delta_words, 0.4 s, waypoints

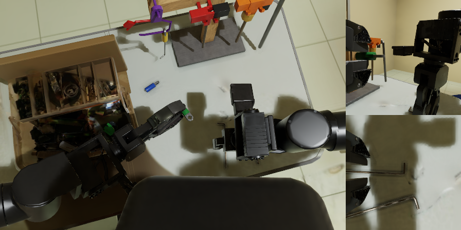R 161 766 94, -1 100 5, 100 1 3, 22. L 15 584 150, 81 13 58, -6 99 -14, 15. Camera 780, 0 97 23, 100 0 0

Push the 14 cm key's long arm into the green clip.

R right 2 down 3 near 8 tipnear 1 cw 1 open 1 L right 3 up 6 near 1 tipaway 2 cw 1 tipright 1 close 15
